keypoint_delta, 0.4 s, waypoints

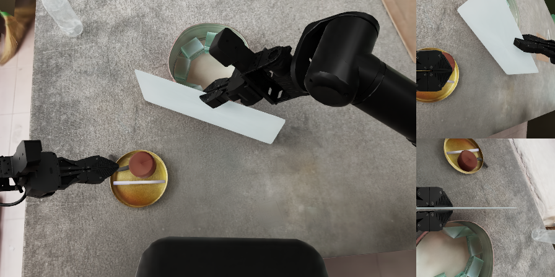R -23 701 293, -60 80 11, 35 13 93, 5. L -244 715 124, 73 65 21, 27 0 -96, 0. Camera 854, -3 96 26, 100 3 0

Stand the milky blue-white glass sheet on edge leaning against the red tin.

R476509519500500505496498495 L441489500494504510492503509
